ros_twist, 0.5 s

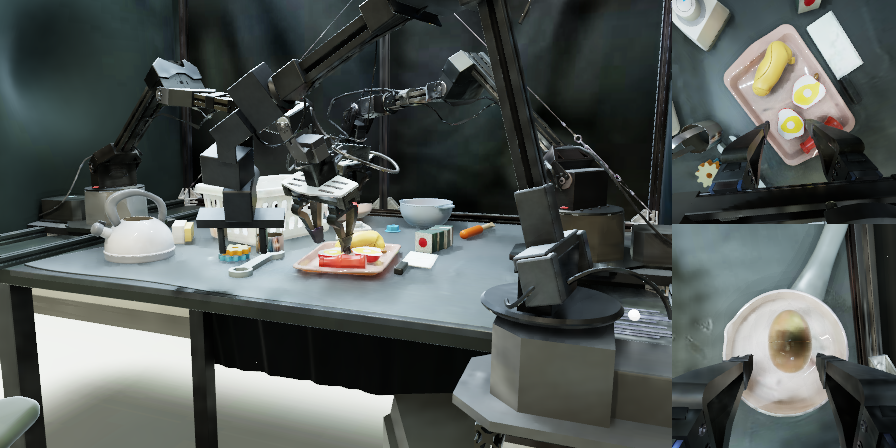R 328 57 53, 14 23 -96, 98 -16 10, 51. L -98 -88 41, 40 -13 -91, -41 -91 -4, 53. Camera -1022 -497 248, 90 39 -17, 40 -92 -1

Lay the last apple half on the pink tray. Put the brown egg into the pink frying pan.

right_twist: {linear: {x: -0.046, y: -0.078, z: 0.119}, angular: {x: 0.00, y: 0.00, z: 0.00}}
right_gripper: {position: 0.052}
left_twist: {linear: {x: 0.017, y: 0.090, z: 0.118}, angular: {x: -0.01, y: -0.01, z: 0.00}}
left_gripper: {position: 0.053}
